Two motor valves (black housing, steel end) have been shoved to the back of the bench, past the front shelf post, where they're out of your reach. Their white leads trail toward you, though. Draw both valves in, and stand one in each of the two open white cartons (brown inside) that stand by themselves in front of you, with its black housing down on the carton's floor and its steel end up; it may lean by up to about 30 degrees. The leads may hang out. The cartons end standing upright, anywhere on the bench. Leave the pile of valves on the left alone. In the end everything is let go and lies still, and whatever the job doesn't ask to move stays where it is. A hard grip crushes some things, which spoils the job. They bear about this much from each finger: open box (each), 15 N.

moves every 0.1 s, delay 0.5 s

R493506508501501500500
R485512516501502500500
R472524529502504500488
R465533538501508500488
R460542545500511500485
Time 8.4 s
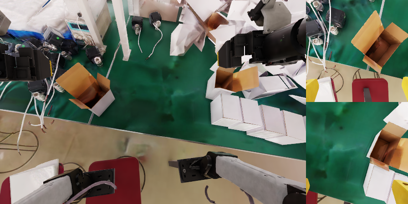C565 R560564308495587548599498513094 L425566294493589546599502511094

R459546548501514500490
R459546550502516500486
R460546549502516500490
R460545550502516499486
R459545550503516499490
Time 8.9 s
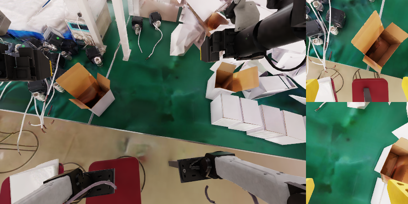C565 R549570320494584553599499514081 L425566294493589546599502511094

R457541554505515499486
R456531558508515500490
R457528559509515500486
R457529560510514500490
R463535559509512500489
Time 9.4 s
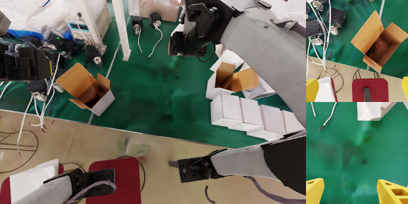C565 R528591342499583555600500502058 L425566294493589546599502511094

R468540558508511500493
R483539551507509500495
R493536544506508499500
R500525533505506499500
R503516527505504499500
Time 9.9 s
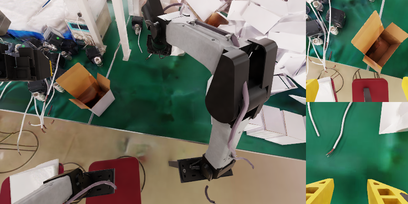C565 R509610364508581558599499488035 L425566294493589546599502511094

R505504518505503500500
R506497513504503499500
R506495510504503499500
R504495509503503499500
R504497507503502499500
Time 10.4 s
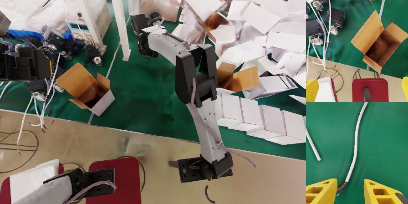C565 R501629380512579560598500482029 L425566294493589546599502511094

R504497507503502499500
R505499505502502499500
R504501504
R502500503
hold
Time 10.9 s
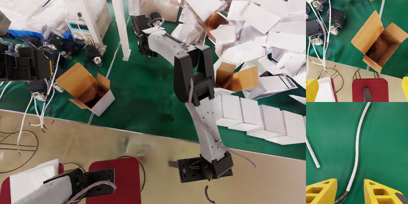C565 R501630383512578562598501481029 L425566294493589546599502511094

hold
hold
hold
hold
R502506507
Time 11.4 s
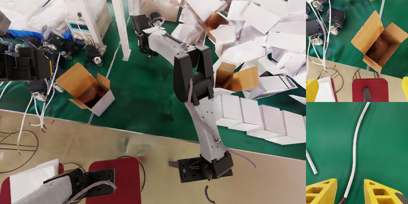C565 R503630384514577563598500479029 L425566294493589546599502511094

R504513514
R507522517
R508529516
R505528511
R500523507499497500500
R496512503499497500500
R495504501499497500500
R496504499498497500500
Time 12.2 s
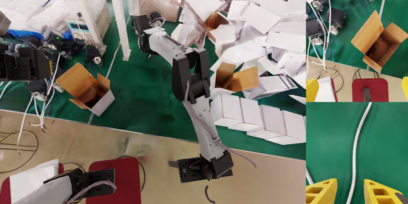C565 R504633389514576564597501477029 L425566294493589546599502511094

R497504498498497500500
R497504497498497500500
R497505497498497500500
R497505497498498500500
R498504497
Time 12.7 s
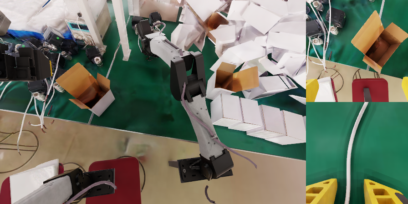C565 R506639393515575564597500476029 L425566294493589546599502511094

R498504498
R499504498
R499503498
R500503498
R500503499
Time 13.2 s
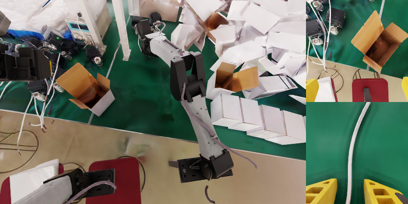C565 R505639392515575564597500478029 L425566294493589546599502511094

R500503499
R500503499
R500503499
R500503499
R500503499
R500503499
R501503499
R501503499
R500503499
R500503499
R500502499
R500502499
R500502499499500500471
R500502499499500500471
R499502500500499501492
R499502500
R499502500
R499502499
R493498488
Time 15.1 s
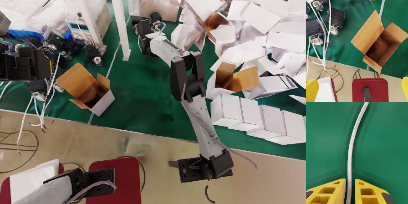C565 R506639392515576563598499478006 L425566294493589546599502511094

R487494478499498500498
R483491462498497499498
R476488449498496499498
R470486440499495500498
R469484438500495500498
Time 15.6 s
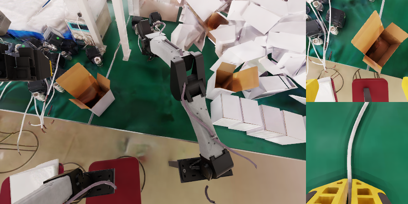C565 R505639392514575564598500478004 L425566294493589546599502511094

R472483438500496501498
R475482439501497501498
R479482438502498502498
R482482438503499502498
R485482441503499502498
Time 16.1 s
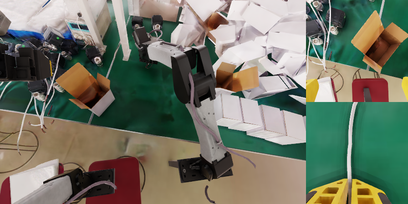C565 R501639377513576563598499481004 L425566294493589546599502511094

R487482446503500502498
R490482458504501502498
R492482469504501502498
R495481483505501502514
R497481492504501502514
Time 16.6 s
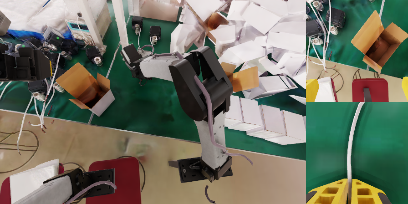C565 R494639354510578562599498487004 L425566294493589546599502511094

R497481497504501502510
R495481499504501502500
R495481499504500502500
R495481499504500502500
R501472508508498502513
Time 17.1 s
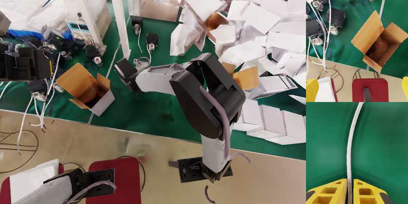C565 R491639337509579561599498488011 L425566294493589546599502511094

R507463517511496503513
R519451536518491502528
R529447550523486500522
R544458563525482496521
R549473566525479492511
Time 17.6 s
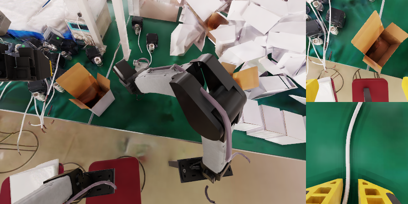C565 R491639336509579561599498488016 L425566294493589546599502511094

R543490557520478489511
R534501548516478489506
R520512535510481490505
R512518524505484491500
R504513514503488494500
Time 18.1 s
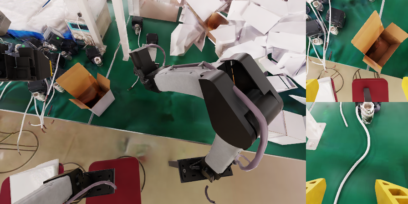C565 R498620353493555583599511501058 L425566294493589546599502511094

R500505509502492496500
R500501507502496497500
R502501507502498498500
R504500508
R504501508
